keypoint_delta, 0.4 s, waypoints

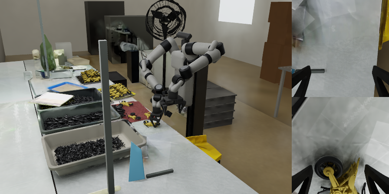R 76 812 1662, 0 100 1, -31 1 -95, 76. L 151 586 1347, 0 100 2, 94 -1 33, 89. Camera 829, 0 34 94, 100 0 0

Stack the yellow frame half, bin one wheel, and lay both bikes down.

R492447507504500503496500496 L500500500
